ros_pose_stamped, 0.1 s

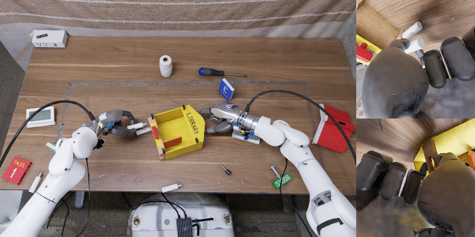R 546 -74 43, -20 67 -71, -96 -28 0, 20, tips -34 -151 231, -31 -177 231, -14 -149 134, 6 -152 126, 27 -156 120. L 528 189 76, -6 -54 -84, 92 30 -26, 15, tips -37 154 229, -39 177 229, -9 137 133, 10 139 129, 36 142 125. Camera 108 25 1037, 43 -1 -90, -1 -100 0
right_pose: {position: {x: 0.5457, y: -0.0741, z: 0.0431}, orientation: {x: -0.741, y: 0.554, z: 0.303, w: 0.228}}
right_gripper: {position: 0.0198}
right_thumb: {thumb_x: -0.0336, thumb_y: -0.1508, thumb_z: 0.2307}
right_index: {index_x: -0.0307, index_y: -0.1772, index_z: 0.2315}
right_middle: {middle_x: -0.0143, middle_y: -0.1490, middle_z: 0.1345}
right_ring: {ring_x: 0.0060, ring_y: -0.1516, ring_z: 0.1255}
right_little: {little_x: 0.0267, little_y: -0.1556, little_z: 0.1202}
left_pose: {position: {x: 0.5279, y: 0.1886, z: 0.0758}, orientation: {x: 0.536, y: 0.795, z: -0.252, w: 0.130}}
left_gripper: {position: 0.0153}
left_thumb: {thumb_x: -0.0372, thumb_y: 0.1542, thumb_z: 0.2287}
left_index: {index_x: -0.0388, index_y: 0.1768, index_z: 0.2291}
left_middle: {middle_x: -0.0091, middle_y: 0.1374, middle_z: 0.1325}
left_ring: {ring_x: 0.0102, ring_y: 0.1394, ring_z: 0.1290}
left_little: {little_x: 0.0361, little_y: 0.1421, little_z: 0.1254}

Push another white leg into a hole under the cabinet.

right_pose: {position: {x: 0.5455, y: -0.0741, z: 0.0430}, orientation: {x: -0.741, y: 0.554, z: 0.303, w: 0.229}}
right_gripper: {position: 0.0000}
right_thumb: {thumb_x: -0.0336, thumb_y: -0.1507, thumb_z: 0.2308}
right_index: {index_x: -0.0304, index_y: -0.1763, index_z: 0.2311}
left_pose: {position: {x: 0.5294, y: 0.1814, z: 0.0748}, orientation: {x: 0.528, y: 0.798, z: -0.257, w: 0.137}}
left_gripper: {position: 0.0000}
left_thumb: {thumb_x: -0.0372, thumb_y: 0.1541, thumb_z: 0.2288}
left_index: {index_x: -0.0388, index_y: 0.1767, index_z: 0.2290}
left_middle: {middle_x: -0.0091, middle_y: 0.1375, middle_z: 0.1325}
